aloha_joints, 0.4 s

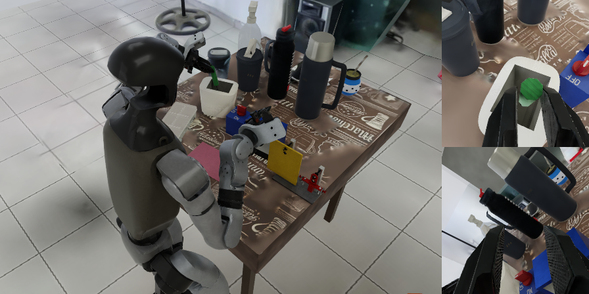R joints -21 -19 17 -43 79 8 -49, 326 -58 227, 96 29 -1, 16 -56 -81, 29. L joints -44 60 12 11 -12 57 -67, 369 262 183, 70 -46 -54, -53 -85 3, 16. Camera -240 -574 864, 43 56 -71, 79 -61 0
[-0.764, 1.049, 0.206, 0.187, -0.216, 0.995, -1.176, 0.20, -0.370, -0.334, 0.292, -0.757, 1.384, 0.139, -0.851, 0.35]

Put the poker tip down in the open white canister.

[-0.740, 1.020, 0.215, 0.185, -0.209, 0.970, -1.149, 0.00, -0.370, -0.334, 0.292, -0.757, 1.384, 0.139, -0.851, 0.36]
